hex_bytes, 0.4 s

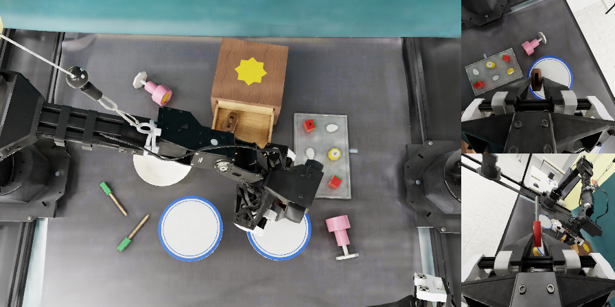R 172 526 -78, -93 33 17, 0 -47 88, 15. L 99 661 98, 52 82 -25, -42 -1 -91, 23. Camera 787, -1 96 29, 100 1 0

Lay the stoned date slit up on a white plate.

7F78088047F87FB806FFF7D5801831800800800B0A
